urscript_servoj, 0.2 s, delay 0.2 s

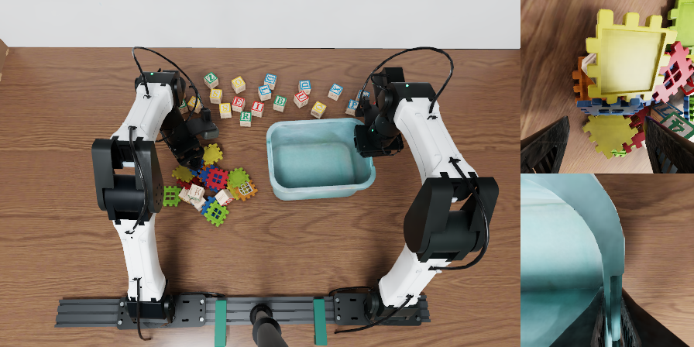R joints 1 112 91 -71 -1 -3, 363 -245 104, -2 1 -100, 6 -100 -1, 13. L joints -4 131 105 -80 10 55, 373 203 46, -27 -17 -95, -79 -53 32, 69. Camera 20 37 893, 35 -2 -94, -1 -100 2
servoj([0.0230, 1.9565, 1.5932, -1.2322, -0.0188, -0.0558]) # right
rq_move(222) # right
servoj([-0.0674, 2.2862, 1.8372, -1.3954, 0.1802, 0.9642]) # left
rq_move(80) # left

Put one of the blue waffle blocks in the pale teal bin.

rq_move(240) # right
servoj([-0.0888, 2.2730, 1.7744, -1.3396, 0.1807, 0.9445]) # left
rq_move(81) # left
